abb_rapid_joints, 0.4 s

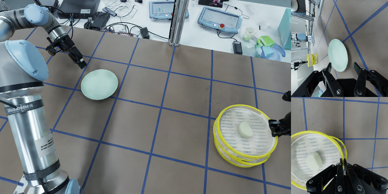R joints 65 -90 118 -121 -93 -25, 467 -456 154, 1 -7 -100, 1 -100 7, 9. L joints -62 -144 -52 -119 66 248, 659 445 75, -38 -66 -65, 32 56 -76, 80. Camera 154 -10 785, 49 11 -87, 23 -97 1
T_ROB_R: MoveAbsJ [65.4,-89.8,117.7,-121.3,-93.4,-24.8], vmax, fine, tool0;
T_ROB_R: g_MoveTo 9.0;
T_ROB_L: MoveAbsJ [-62.3,-144.0,-51.6,-119.1,66.1,248.0], vmax, fine, tool0;
T_ROB_L: g_MoveTo 79.7;

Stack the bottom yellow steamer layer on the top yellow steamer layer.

T_ROB_R: MoveAbsJ [62.6,-90.0,118.0,-121.6,-93.9,-27.6], vmax, fine, tool0;
T_ROB_R: g_MoveTo 0.0;
T_ROB_L: g_MoveTo 80.0;
